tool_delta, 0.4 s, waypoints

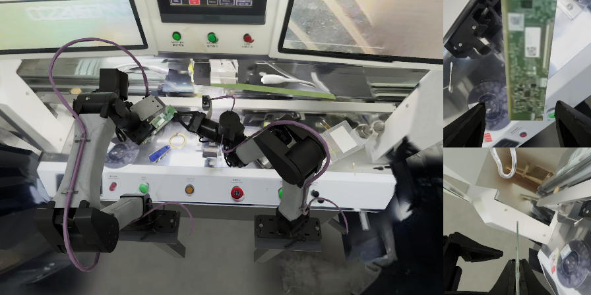R -140 644 472, -91 -7 41, 9 92 38, 3. L -239 634 423, 9 91 40, 69 23 -69, 55. Camera 857, -1 87 49, 100 1 0

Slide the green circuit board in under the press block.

R512507482495510507497 L440497473499498498445
